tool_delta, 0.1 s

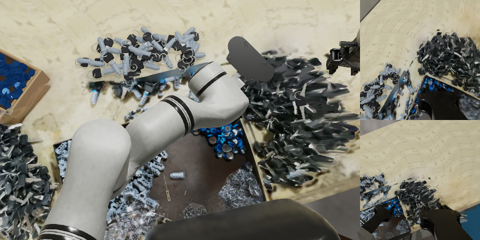R 314 830 294, 0 100 0, 100 0 -6, 35. L 95 961 251, 13 98 17, 67 4 -74, 24. Camera 1016, 0 97 23, 100 0 0

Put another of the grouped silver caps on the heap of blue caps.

R500500500500500500501 L473489491500494488499
